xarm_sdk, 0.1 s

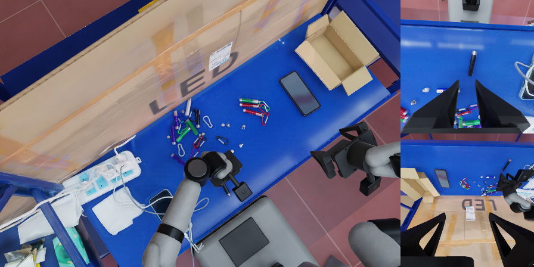R 269 -246 326, 54 1 -84, -2 100 0, 89. L 365 -28 55, -17 1 -99, -4 100 2, 32. Camera 316 97 1102, 19 -13 -97, -58 -82 0
right.set_servo_cartesian([269.0, -246.0, 325.8, -180.0, 32.4, -179.0])
right.set_gripper_position(839)
left.set_servo_cartesian([364.9, -27.6, 55.1, 179.1, -9.7, -177.4])
left.set_gripper_position(307)

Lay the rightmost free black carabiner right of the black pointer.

left.set_servo_cartesian([390.3, -52.4, 57.5, 179.7, -7.4, -173.4])
left.set_gripper_position(337)
